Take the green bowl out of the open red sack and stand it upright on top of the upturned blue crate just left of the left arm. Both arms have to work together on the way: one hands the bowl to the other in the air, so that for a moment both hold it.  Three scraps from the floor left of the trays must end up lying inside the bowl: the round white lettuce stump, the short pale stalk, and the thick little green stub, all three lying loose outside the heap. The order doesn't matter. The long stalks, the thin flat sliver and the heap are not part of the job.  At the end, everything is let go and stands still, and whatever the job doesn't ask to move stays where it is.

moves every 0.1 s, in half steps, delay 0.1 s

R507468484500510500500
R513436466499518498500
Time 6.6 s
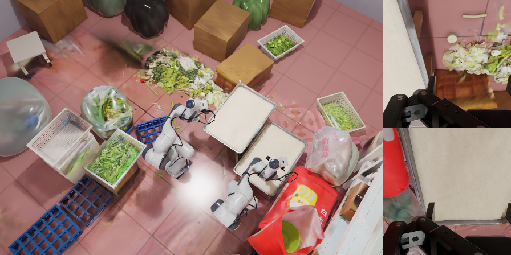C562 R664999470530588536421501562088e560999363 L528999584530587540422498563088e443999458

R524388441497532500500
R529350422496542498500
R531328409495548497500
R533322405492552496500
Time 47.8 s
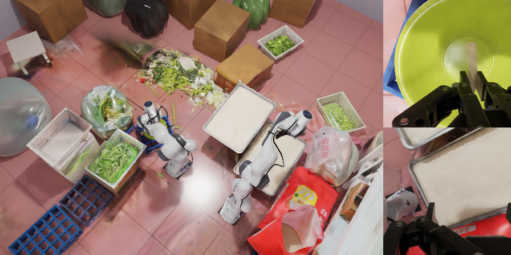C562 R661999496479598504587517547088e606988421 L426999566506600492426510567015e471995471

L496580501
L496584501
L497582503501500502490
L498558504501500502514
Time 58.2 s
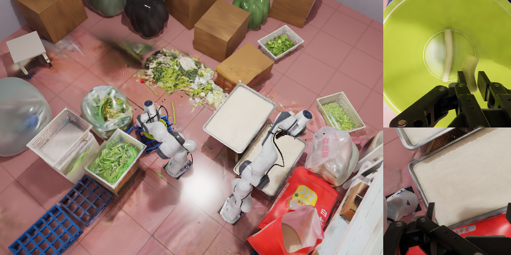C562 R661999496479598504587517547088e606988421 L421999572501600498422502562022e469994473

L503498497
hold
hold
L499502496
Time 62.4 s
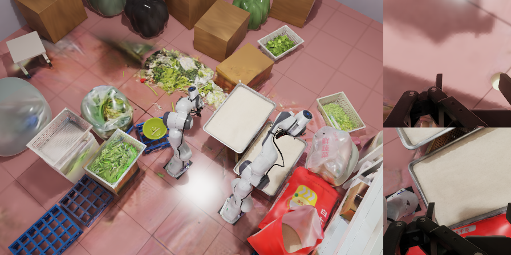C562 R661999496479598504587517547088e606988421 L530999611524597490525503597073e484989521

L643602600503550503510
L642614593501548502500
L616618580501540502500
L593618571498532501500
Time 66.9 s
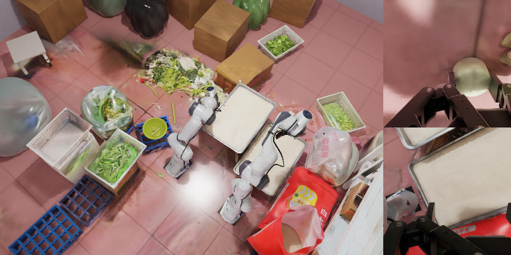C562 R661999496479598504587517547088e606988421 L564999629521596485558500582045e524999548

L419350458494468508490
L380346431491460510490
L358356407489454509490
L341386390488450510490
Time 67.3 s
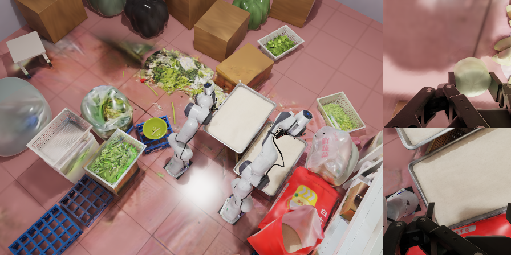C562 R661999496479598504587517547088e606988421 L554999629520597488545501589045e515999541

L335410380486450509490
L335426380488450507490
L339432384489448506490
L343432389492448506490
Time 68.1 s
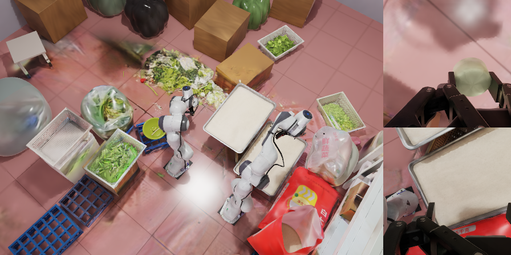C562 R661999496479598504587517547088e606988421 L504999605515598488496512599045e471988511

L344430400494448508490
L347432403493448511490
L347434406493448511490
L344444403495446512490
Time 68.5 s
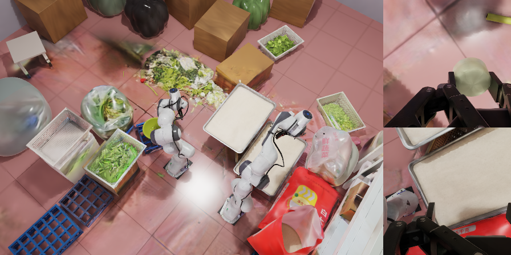C562 R661999496479598504587517547088e606988421 L480999593516598488471516594045e460991489

L343454399493444514490
L345472392492444515490
L349486387492442515490
L357510390493448514490
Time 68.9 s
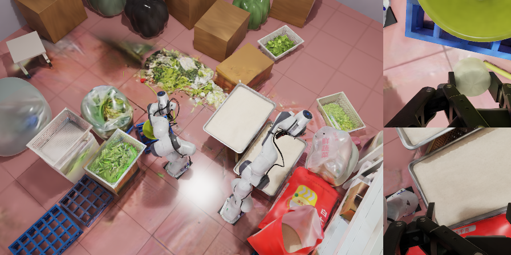C562 R661999496479598504587517547088e606988421 L455999580514598489446517583045e461996472

L365530394493452511490
L390554412494466508490
L411568431495476507490
L448554460497488505490
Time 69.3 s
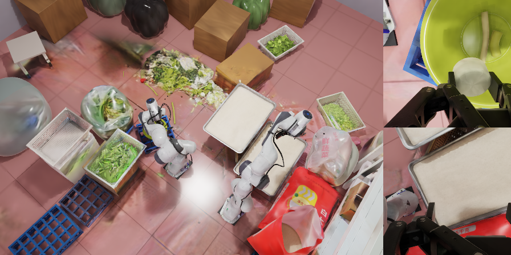C562 R661999496479598504587517547088e606988421 L435999566513599489429517569045e466999464

L472534479497494505490
L485516489495498507490
L486508493495500507490
L485506492495500507490
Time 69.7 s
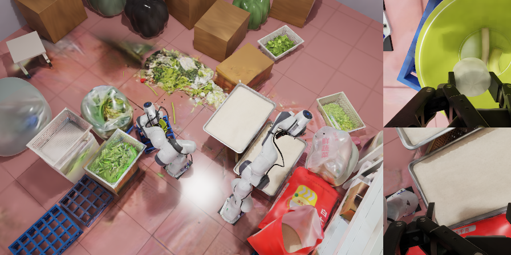C562 R661999496479598504587517547088e606988421 L432999563514599491427517566045e466999463

L486506493495500507490
L489506493495498507490
L493506495495498504490
L497506497
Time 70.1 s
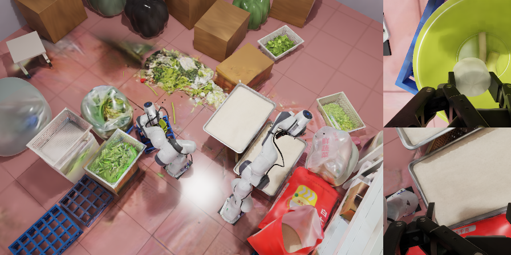C562 R661999496479598504587517547088e606988421 L430999562511599490427515567045e466999463

hold
hold
hold
hold
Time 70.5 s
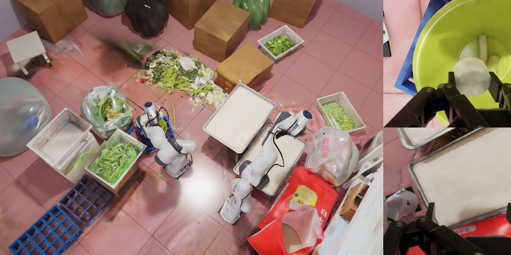C562 R661999496479598504587517547088e606988421 L430999561511599488427516566045e465999463

hold
hold
L497496500
L497496500
L497496500
L497496500
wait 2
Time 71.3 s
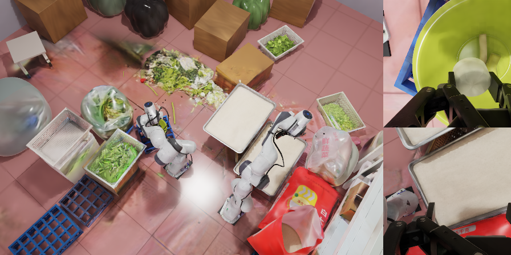C562 R661999496479598504587517547088e606988421 L430999562510599488426516566045e465999464

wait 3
L502524499
L502550499
L502572499
L506586501
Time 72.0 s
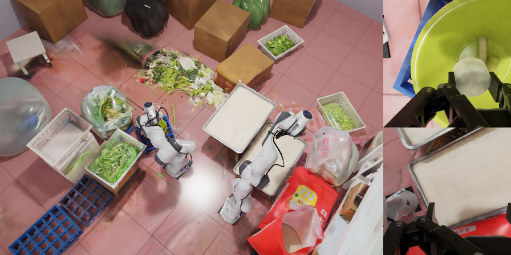C562 R661999496479598504587517547088e606988421 L429999561511599488426516566045e465999465

L508568501502500499514
L508544501500500500511
L505520503501502502511
L504508505503502500508
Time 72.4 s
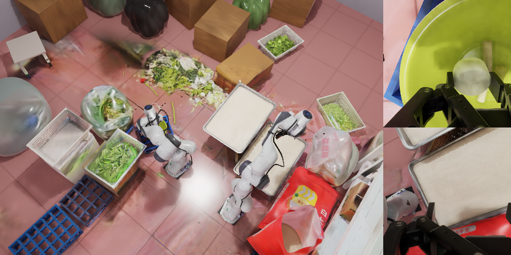C562 R661999496479598504587517547088e606988421 L429999561511599487426517565052e463997469

L505476506
L505446506
L506400513
L511360522506500501500
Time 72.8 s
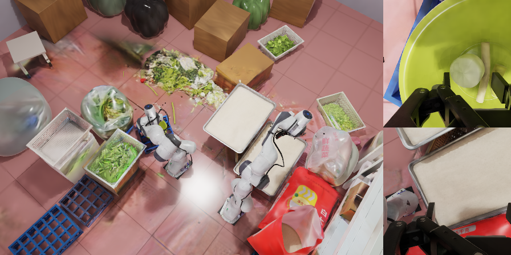C562 R661999496479598504587517547088e606988421 L429999561510598486426517566056e463997470

L517342548510498500514
L521340569514496498514
L523354587516496500525
L526368600513498500513
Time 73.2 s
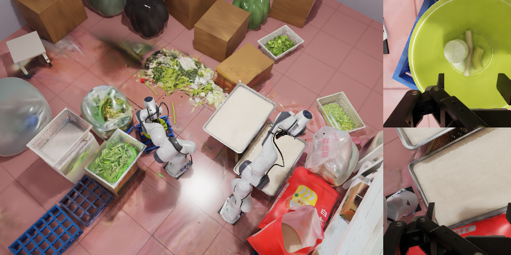C562 R661999496479598504587517547088e606988421 L427999568506599489426512566069e464998466

L527394592510498500519
L524414579504498499508
L517448548500498497507
L512474527
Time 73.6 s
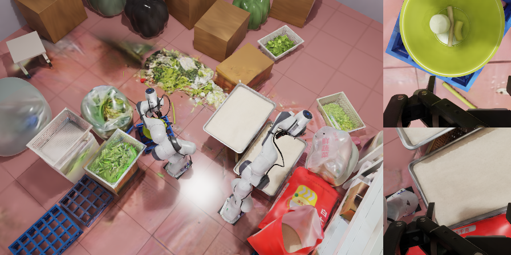C562 R661999496479598504587517547088e606988421 L429999581503600495426506567088e462998469

L512490511496496495500
L513494503498496494500
L514494501498496494500
L514492501499496493500
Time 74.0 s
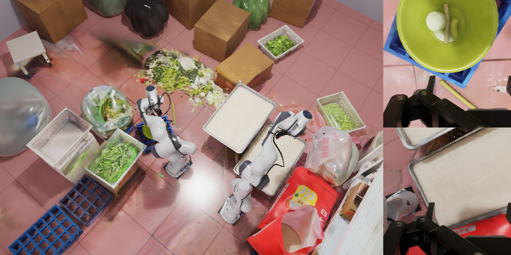C562 R661999496479598504587517547088e606988421 L429999584503600494426506567088e462996472

L510494500
L506496501
hold
hold
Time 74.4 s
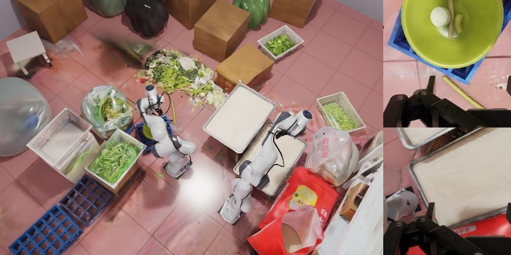C562 R661999496479598504587517547088e606988421 L431999584506600494426508566088e462996473

L497502497
L497502497
hold
hold
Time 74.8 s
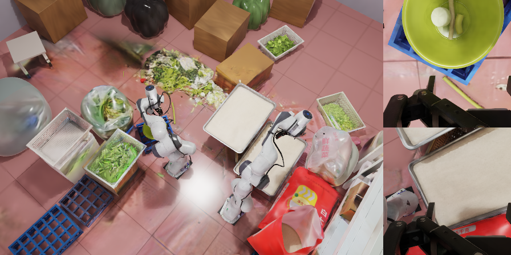C562 R661999496479598504587517547088e606988421 L431999584506600494425508566088e462996473

hold
hold
hold
hold
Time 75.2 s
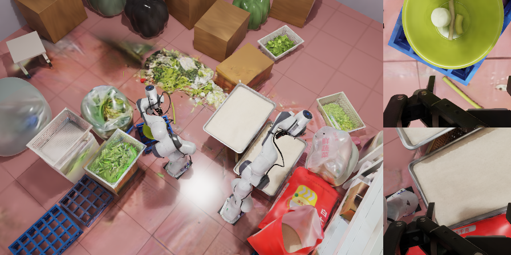C562 R661999496479598504587517547088e606988421 L431999584506600494425508566088e463996473

hold
hold
hold
hold
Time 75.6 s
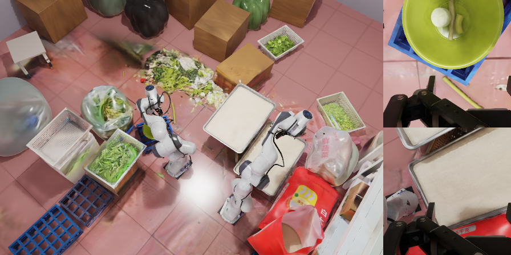C562 R661999496479598504587517547088e606988421 L431999584506600494425508566088e463996473

hold
hold
hold
hold
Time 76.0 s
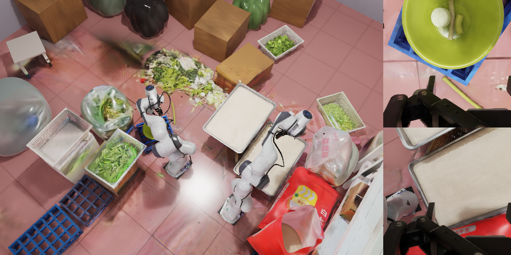C562 R661999496479598504587517547088e606988421 L431999584506600494425508566088e463996473

done
